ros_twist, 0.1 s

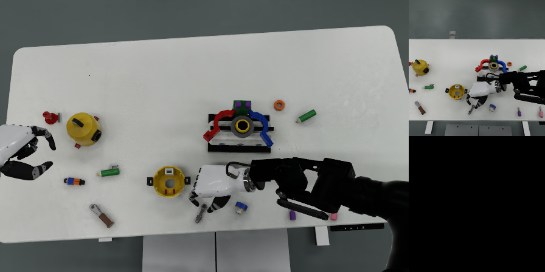R 260 30 29, -65 33 -69, 44 90 1, 24, tips -42 127 187, -45 171 205, -49 122 151, -69 128 142, -89 134 133. L 349 346 220, -1 -65 -76, 99 -12 9, 24, tips 37 99 198, 41 158 210, 44 111 155, 65 115 148, 87 119 142. Camera 158 27 959, 30 0 -95, 0 -100 0

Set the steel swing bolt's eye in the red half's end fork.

right_twist: {linear: {x: -0.008, y: 0.003, z: -0.014}, angular: {x: 0.00, y: 0.00, z: 0.00}}
right_gripper: {position: 0.029}
right_thumb: {thumb_x: 0.000, thumb_y: 0.000, thumb_z: 0.000}
right_index: {index_x: 0.000, index_y: 0.000, index_z: 0.000}
right_middle: {middle_x: 0.000, middle_y: 0.000, middle_z: 0.000}
right_ring: {ring_x: 0.000, ring_y: 0.000, ring_z: 0.000}
right_little: {little_x: 0.000, little_y: 0.000, little_z: 0.000}
left_twist: {linear: {x: 0.000, y: 0.000, z: 0.000}, angular: {x: 0.00, y: 0.00, z: 0.00}}
left_gripper: {position: 0.025}
left_thumb: {thumb_x: 0.000, thumb_y: 0.000, thumb_z: 0.000}
left_index: {index_x: 0.000, index_y: 0.000, index_z: 0.000}
left_middle: {middle_x: 0.000, middle_y: 0.000, middle_z: 0.000}
left_ring: {ring_x: 0.000, ring_y: 0.000, ring_z: 0.000}
left_little: {little_x: 0.000, little_y: 0.000, little_z: 0.000}
